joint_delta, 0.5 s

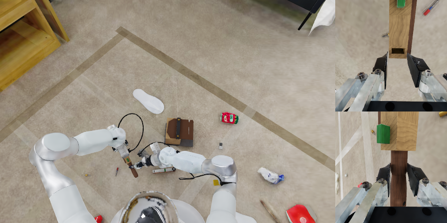R joints -7 72 -75 65 104 -22 -14, 369 166 112, -7 78 -63, 46 -53 -71, 24. L joints -34 -59 110 -86 3 -2 40, 467 222 163, 8 5 -100, -51 86 1, 29. Camera 80 -30 1531, 43 -2 -90, -1 -100 2

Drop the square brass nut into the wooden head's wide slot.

R501376506671474599567476 L457521481479444475545539
